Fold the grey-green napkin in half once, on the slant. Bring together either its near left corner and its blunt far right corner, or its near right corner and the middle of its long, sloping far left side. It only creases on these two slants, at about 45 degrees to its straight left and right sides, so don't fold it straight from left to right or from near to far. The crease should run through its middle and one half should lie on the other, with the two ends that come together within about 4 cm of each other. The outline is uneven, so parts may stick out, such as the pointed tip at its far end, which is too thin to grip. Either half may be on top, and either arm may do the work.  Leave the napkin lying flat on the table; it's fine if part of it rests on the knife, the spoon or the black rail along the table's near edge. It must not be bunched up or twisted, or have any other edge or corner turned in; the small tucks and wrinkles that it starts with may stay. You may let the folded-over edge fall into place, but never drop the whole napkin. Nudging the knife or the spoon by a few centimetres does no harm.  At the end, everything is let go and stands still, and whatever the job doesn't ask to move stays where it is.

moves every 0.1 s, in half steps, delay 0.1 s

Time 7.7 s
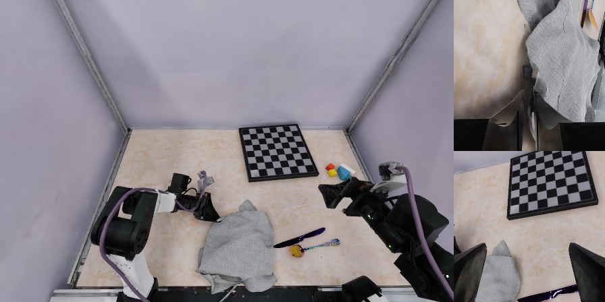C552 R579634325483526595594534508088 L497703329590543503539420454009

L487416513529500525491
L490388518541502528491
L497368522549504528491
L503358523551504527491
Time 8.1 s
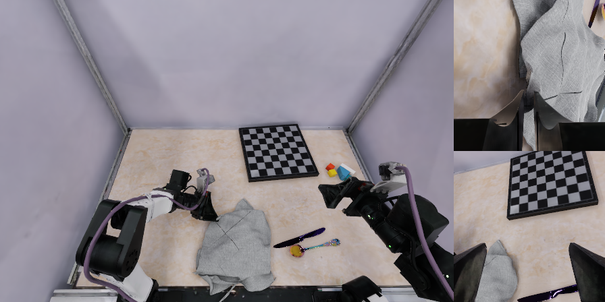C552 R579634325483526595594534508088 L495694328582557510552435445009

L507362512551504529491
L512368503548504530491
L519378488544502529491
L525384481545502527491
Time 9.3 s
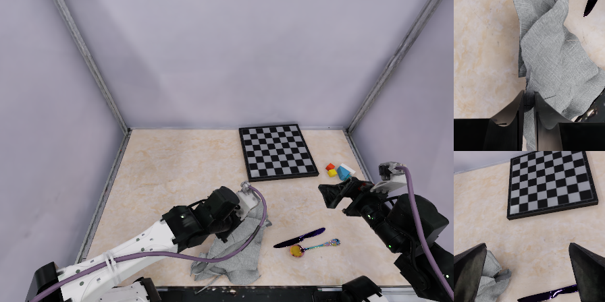C552 R579634325483526595594534508088 L510671307551576540557505418009

L543492485547486511491
L546494488546486513491
L546494488550486514491
L548488489550486514491
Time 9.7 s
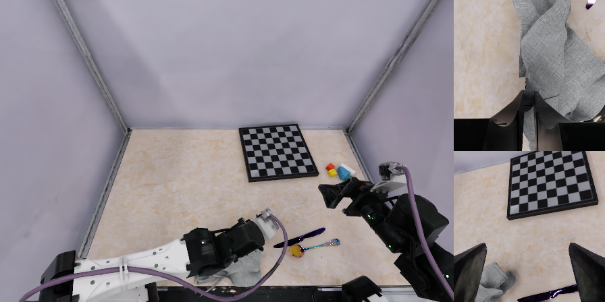C552 R579634325483526595594534508088 L515675300540573555552531420009

L548478489553486512491
L550470489551486510491
L555460486552488508491
L555458484552488508491
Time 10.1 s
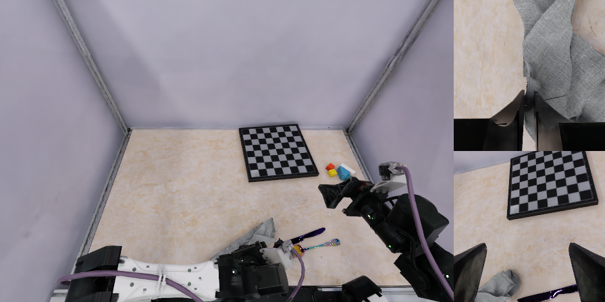C552 R579634325483526595594534508088 L521680295529564571542558430009

L550464481551488510491
L546472478551488512491
L540478477550490514491
L540482477550492516491
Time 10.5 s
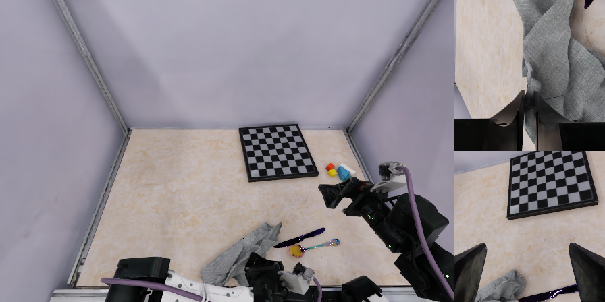C552 R579634325483526595594534508088 L527682289521550584531578446009

L536486478548492514491
L531486481543494510491
L524484485537494507491
L519480490529496501491
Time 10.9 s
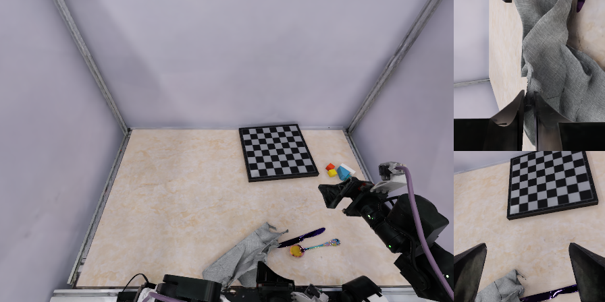C552 R579634325483526595594534508088 L532687284515534593520591463009

L518476494521496497491
L515478495516498494491
L518480494512498493491
L518486494512500493491
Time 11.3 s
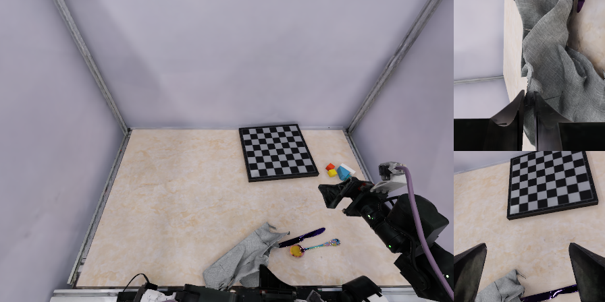C552 R579634325483526595594534508088 L533688283513527596516595472009

L520488492510500492491
L520490492510500494491
L520484494506500491491
L517480496504500491491
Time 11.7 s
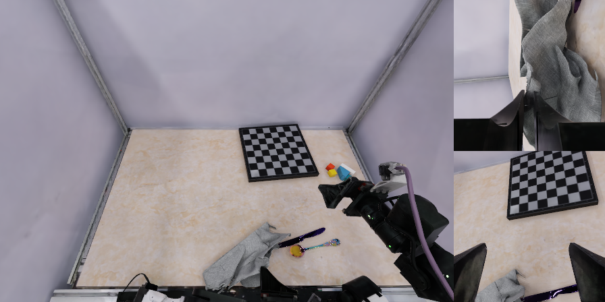C552 R579634325483526595594534508088 L534690282512523597514596475009

L513476499503500488491
L515478499503498488491
L515478499503500488491
L515478499502500490491
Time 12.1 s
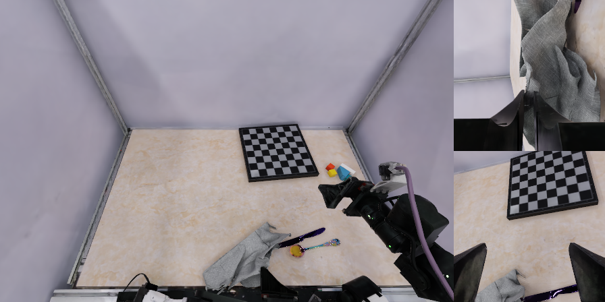C552 R579634325483526595594534508088 L534689282512522597515596476009

L512482501502500492491
L508486500501500494491
L506490499
hold
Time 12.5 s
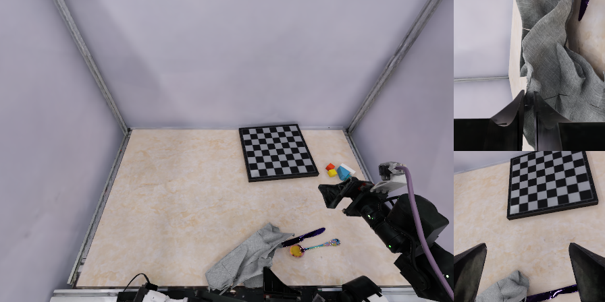C552 R579634325483526595594534508088 L536687282513521597518596477009

hold
hold
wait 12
L505512495500500500514
L509522488500500500508
